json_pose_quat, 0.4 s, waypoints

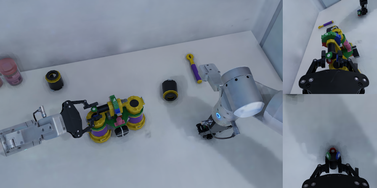R 498 -256 20, 14 1 -99, 1 -100 -1, 17. L 566 37 128, 30 -93 -22, -85 -15 -50, 25. Camera 205 -3 744, 53 -12 -84, -21 -98 0
{"right": {"position": [0.498, -0.256, 0.020], "rotation": [0.006, -0.998, -0.003, -0.069], "gripper": 0.017}, "left": {"position": [0.566, 0.037, 0.128], "rotation": [0.219, 0.484, -0.614, 0.584], "gripper": 0.025}}

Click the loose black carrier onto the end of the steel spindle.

{"right": {"position": [0.503, -0.256, 0.127], "rotation": [0.138, -0.964, 0.143, -0.177], "gripper": 0.000}, "left": {"rotation": [0.219, 0.484, -0.613, 0.584], "gripper": 0.000}}
